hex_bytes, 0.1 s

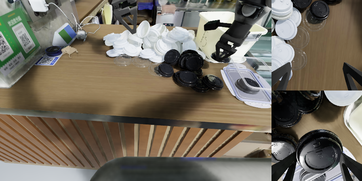R 350 283 476, 1 99 12, 69 -10 72, 65. L -8 174 483, 34 94 0, 2 0 -100, 82. Base. Camera 373, 0 72 70, 100 -1 0

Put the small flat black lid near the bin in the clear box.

78C84375281B8387C04FE800800800800800800149800800800
